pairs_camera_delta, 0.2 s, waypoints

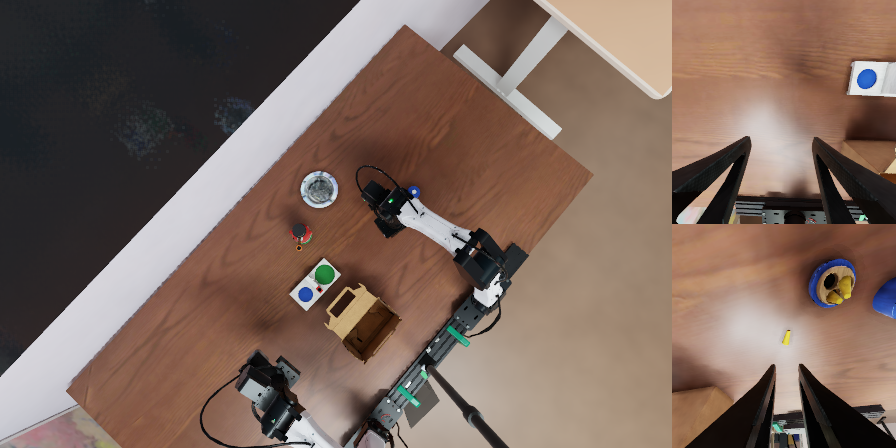R 175 9 1285, 10 25 96, 82 -57 7, 24. L -160 390 1121, -18 -3 98, 67 -73 11, 62. Camera 1345, -1 -13 -99

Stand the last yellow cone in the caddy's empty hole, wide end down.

R: position x=+0 y=+1 z=+4 rotation rx=-1.1 ry=+1.2 rz=+2.1 grip=-1 | L: position x=+0 y=+0 z=+0 grip=-1
